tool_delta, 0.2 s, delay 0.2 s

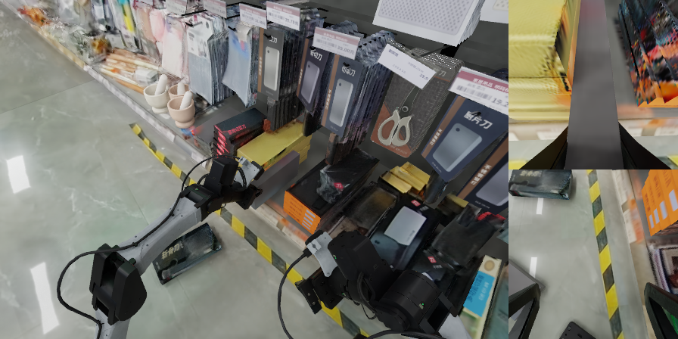R 127 615 248, -38 78 49, 79 0 62, 98. L -10 669 540, 59 58 57, 69 0 -72, 31. Camera 886, -2 73 68, 100 2 0

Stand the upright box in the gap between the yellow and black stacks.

R500500500500500500500 L481502513500494499515
